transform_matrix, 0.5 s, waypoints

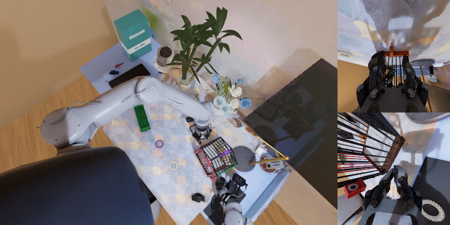R 477 -134 35, 22 68 -70, 50 -70 -51, 0. L 498 99 52, -2 -38 -92, 100 -2 -1, 43. Camera 230 -11 1020, 15 33 -93, 91 -41 0
right matrix: 0.834 0.504 0.225 0.477 0.240 -0.697 0.675 -0.134 0.498 -0.509 -0.702 0.035; gripper: 0.000
left matrix: 0.009 1.000 -0.019 0.498 0.925 -0.016 -0.380 0.099 -0.381 -0.014 -0.925 0.052; gripper: 0.043

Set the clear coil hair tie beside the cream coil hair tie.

right matrix: 0.839 0.500 0.213 0.471 0.271 -0.725 0.633 -0.200 0.471 -0.473 -0.744 0.065; gripper: 0.052
left matrix: 0.022 0.999 -0.027 0.459 0.939 -0.030 -0.343 0.167 -0.343 -0.017 -0.939 0.062; gripper: 0.090
